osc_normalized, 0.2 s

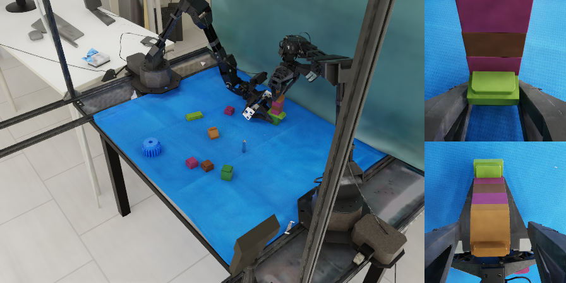R 210 -41 129, -4 7 -100, -97 -24 3, 56. L 211 -23 19, 24 -87 -42, -96 -27 0, 31. Camera -711 -804 891, 48 60 -64, 78 -63 0

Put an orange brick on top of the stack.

[-0.018, -0.003, 0.131, -0.009, 0.005, 0.013, -0.57, 0.000, 0.000, 0.000, 0.000, 0.000, 0.000, -0.36]
